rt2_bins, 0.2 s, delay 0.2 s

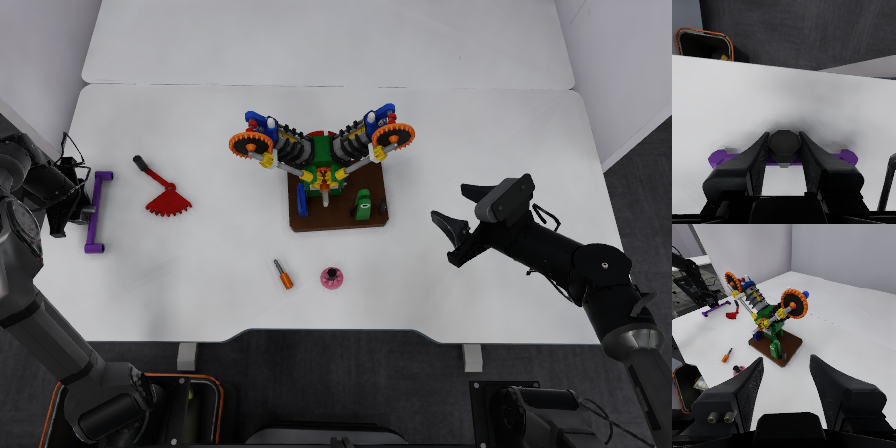R 291 -184 237, 65 59 -49, 67 -74 0, 61. L 369 517 16, 0 1 -100, 99 11 0, 36. Camera -1 3 849, 39 -1 -92, 1 -100 2

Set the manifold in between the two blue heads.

0 128 128 128 128 128 128 102 137 123 141 129 120 119 255
